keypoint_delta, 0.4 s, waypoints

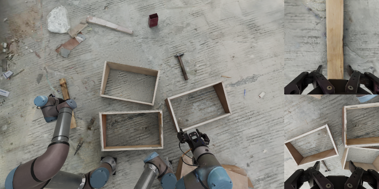R 266 714 -79, 2 88 47, -100 0 5, 88. L -702 1104 121, -2 100 7, -95 0 -31, 77. Camera 1120, 0 98 18, 100 0 0

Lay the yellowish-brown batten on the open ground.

L501505500496500497504500500
